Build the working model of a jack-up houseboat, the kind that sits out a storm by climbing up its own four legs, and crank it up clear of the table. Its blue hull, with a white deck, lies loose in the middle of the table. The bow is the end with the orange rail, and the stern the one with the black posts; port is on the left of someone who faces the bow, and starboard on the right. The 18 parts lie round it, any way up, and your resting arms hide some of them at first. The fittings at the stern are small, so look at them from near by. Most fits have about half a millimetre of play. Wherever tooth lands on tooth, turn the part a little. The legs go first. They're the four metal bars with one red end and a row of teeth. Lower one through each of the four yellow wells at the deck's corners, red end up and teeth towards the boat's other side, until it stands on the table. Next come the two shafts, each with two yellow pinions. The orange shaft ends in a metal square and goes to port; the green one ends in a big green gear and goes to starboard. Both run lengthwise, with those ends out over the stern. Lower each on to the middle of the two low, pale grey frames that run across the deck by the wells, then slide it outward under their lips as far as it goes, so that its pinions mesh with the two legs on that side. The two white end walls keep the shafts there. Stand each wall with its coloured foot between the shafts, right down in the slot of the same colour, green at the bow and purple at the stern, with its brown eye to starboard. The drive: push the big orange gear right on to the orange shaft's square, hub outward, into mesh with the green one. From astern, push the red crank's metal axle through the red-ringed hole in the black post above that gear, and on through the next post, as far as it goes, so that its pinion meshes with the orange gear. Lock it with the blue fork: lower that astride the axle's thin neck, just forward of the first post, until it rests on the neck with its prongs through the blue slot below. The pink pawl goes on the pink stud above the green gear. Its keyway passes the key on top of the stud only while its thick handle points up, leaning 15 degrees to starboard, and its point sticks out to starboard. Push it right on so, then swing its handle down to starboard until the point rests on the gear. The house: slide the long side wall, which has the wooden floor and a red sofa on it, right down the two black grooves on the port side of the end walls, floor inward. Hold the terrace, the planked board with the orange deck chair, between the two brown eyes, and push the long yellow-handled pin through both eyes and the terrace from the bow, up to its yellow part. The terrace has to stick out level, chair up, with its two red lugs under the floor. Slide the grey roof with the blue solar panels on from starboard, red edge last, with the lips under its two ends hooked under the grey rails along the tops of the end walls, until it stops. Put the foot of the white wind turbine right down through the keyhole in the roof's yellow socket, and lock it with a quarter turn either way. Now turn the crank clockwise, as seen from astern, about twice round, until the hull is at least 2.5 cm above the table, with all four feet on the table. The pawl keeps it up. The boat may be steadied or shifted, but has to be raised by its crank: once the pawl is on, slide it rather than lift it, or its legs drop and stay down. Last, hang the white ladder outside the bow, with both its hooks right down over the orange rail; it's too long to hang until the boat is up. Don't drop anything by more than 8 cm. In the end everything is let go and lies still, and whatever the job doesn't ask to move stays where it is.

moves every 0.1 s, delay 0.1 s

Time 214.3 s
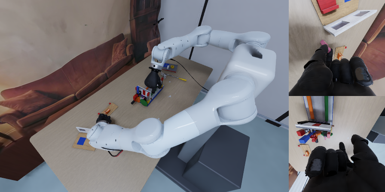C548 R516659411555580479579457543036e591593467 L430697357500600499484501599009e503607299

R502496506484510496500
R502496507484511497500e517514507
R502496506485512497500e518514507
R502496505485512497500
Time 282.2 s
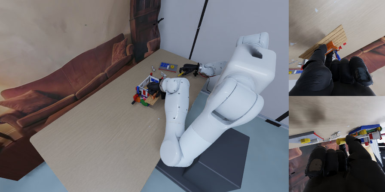C548 R581692493428544447566521428014e675626442 L513661398522596518418508556013e529637296

R483500509503489501490 L529510525499501498490
R488499507502493501490 L519507516e512512520
R487500506501496501490 L519507517500501498490e514511519
R484502504501496500490e483500515 L523510520
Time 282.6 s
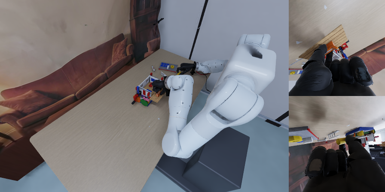C548 R575693495435546439575524438014e666628448 L522664407523596517418510556013e533642307

R481501504501495501490e480500516 L528511523499501498490
R488501503501496500490 L519507516
R487501504501498500490 L515511516499501499490
R484502502500497501490 L517518519499500499490e521509518
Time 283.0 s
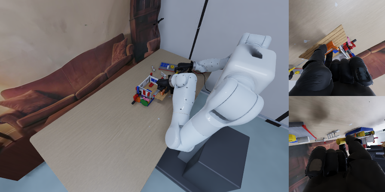C548 R570693497438546437578525442014e660629452 L531669414525595515419513557013e538645315

R482501502 L520519520499500498490e525510518
R489500502e491497508 L514526514
R496500500e498494508 L507531511499501499490
L504527506
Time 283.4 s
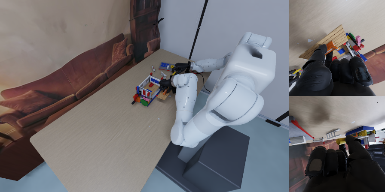C548 R566694497439545435579525443014e656630454 L536679421527595515419514557013e545648319

L501522505
R499498501 L499520506e510503502
R499498501 L499519505e510503503
R499498501 L499515504499499499490
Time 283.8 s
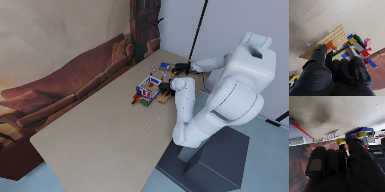C548 R566694497439545435579525444014e656629455 L536687423527595514419515557013e547648320

Re500494506 L499508502
Re500494506 L497503504
R500502498 L494501506
L492501506
